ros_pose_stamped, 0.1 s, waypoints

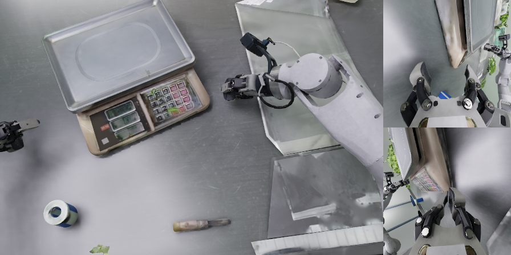R 598 -118 64, 34 70 -63, 7 -69 -72, 0. L 527 358 104, 50 -59 -64, 2 -72 69, 86. Camera 198 15 798, 38 -5 -92, -12 -99 0
right_pose: {position: {x: 0.5977, y: -0.1181, z: 0.0643}, orientation: {x: -0.902, y: 0.035, z: -0.174, w: 0.394}}
right_gripper: {position: 0.0000}
left_pose: {position: {x: 0.5269, y: 0.3583, z: 0.1039}, orientation: {x: 0.898, y: 0.105, z: 0.234, w: 0.357}}
left_gripper: {position: 0.0855}

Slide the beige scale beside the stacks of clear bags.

right_pose: {position: {x: 0.6128, y: -0.1181, z: 0.0612}, orientation: {x: -0.898, y: 0.068, z: -0.174, w: 0.399}}
left_pose: {position: {x: 0.5422, y: 0.3607, z: 0.0942}, orientation: {x: 0.891, y: 0.147, z: 0.226, w: 0.365}}
left_gripper: {position: 0.0853}
